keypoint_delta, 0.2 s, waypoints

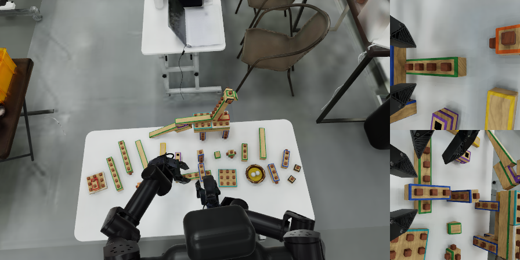R 31 1370 397, -12 70 70, 99 1 16, 50. L -56 1393 442, 49 87 8, -16 0 99, 57. Camera 1464, -1 89 45, 100 1 0

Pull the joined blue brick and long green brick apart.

R504509492498507496507505497 L498499500499500506501500497
